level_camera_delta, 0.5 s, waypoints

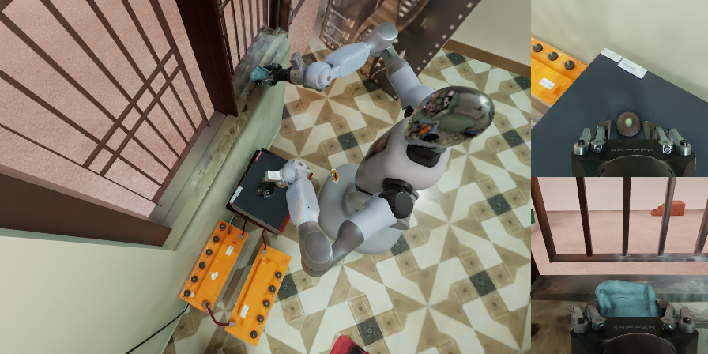R -36 924 769, -80 46 38, 43 0 90, 71. L -30 1209 316, -50 87 -5, -8 1 100, 47. Camera 1846, 0 95 31, 100 0 0

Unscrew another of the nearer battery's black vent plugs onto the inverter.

R440504532500501499494 L519464424501512501501
